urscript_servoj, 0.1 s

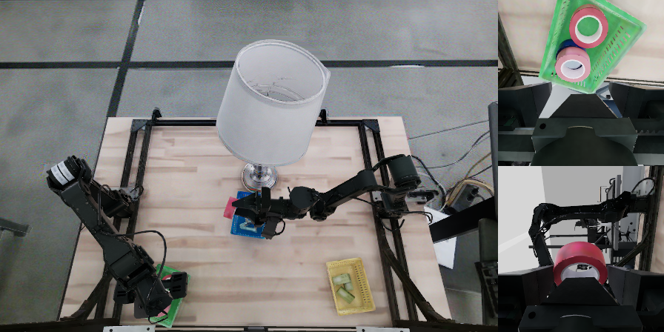R joints 9 110 48 67 7 -89, -54 57 224, -2 99 10, -4 10 -99, 58. L joints -51 92 65 -47 11 31, -286 277 114, -33 -3 -94, 10 -99 -1, 78. Camera -311 9 1052, 42 1 -91, 1 -100 -1
servoj([0.1533, 1.9225, 0.8447, 1.1640, 0.1267, -1.5522]) # right
rq_move(67) # right
servoj([-0.8950, 1.6088, 1.1295, -0.8194, 0.1985, 0.5442]) # left
rq_move(3) # left

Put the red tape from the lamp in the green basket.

servoj([0.1478, 1.9499, 0.8949, 1.1663, 0.0871, -1.5947]) # right
rq_move(199) # right
rq_move(2) # left
